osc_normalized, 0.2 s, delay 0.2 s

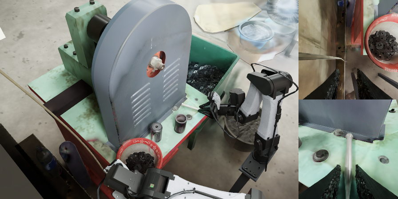R 339 -257 18, 85 37 -37, 39 -92 -2, 25. L 281 311 195, 51 0 -86, 0 -100 1, 29. Camera 24 464 1006, 43 -46 -78, -73 -68 0

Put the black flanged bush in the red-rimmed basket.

[-0.002, -0.005, 0.051, -0.001, 0.020, -0.015, 0.28, 0.000, 0.000, 0.000, 0.000, 0.000, 0.000, 0.37]
